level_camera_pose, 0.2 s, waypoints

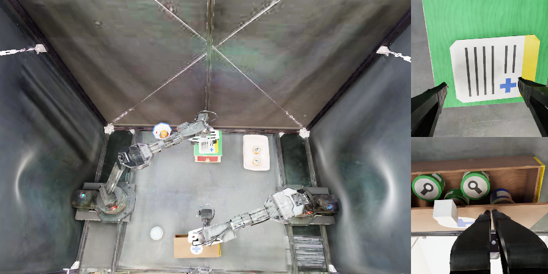R 16 1145 36, -3 100 -1, 100 3 1, 0. L 11 1105 495, 8 99 10, 100 -8 3, 72. Camera 1258, 1 90 43, 100 -1 0
R504786259497600499600503501000 L503776374508599510600492503072

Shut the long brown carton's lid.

R505796262501600500600499502000 L503776374508599510600492503073
